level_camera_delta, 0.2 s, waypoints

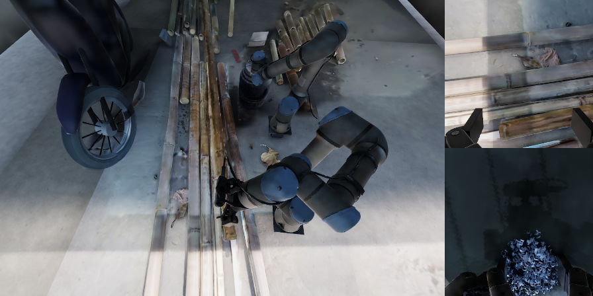R 246 1042 1151, -1 100 0, 96 1 -26, 50. L -6 665 154, -48 88 5, 8 -1 100, 88. Camera 1191, 0 86 51, 100 0 0

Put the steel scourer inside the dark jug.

R501504500500500500461 L500500500500500500501
